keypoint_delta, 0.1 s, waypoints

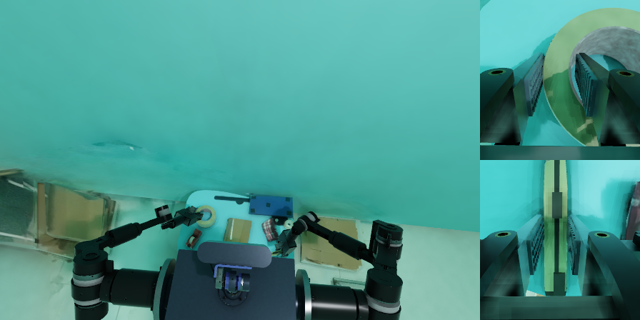R 229 1550 441, -13 99 -3, -25 0 97, 21. L -223 1532 666, 29 78 55, 88 0 -47, 28. Camera 1572, 1 83 56, 100 -1 0

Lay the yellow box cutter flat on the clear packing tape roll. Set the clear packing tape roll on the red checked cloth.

R502451501494499520504500479 L512446491475501514524501487
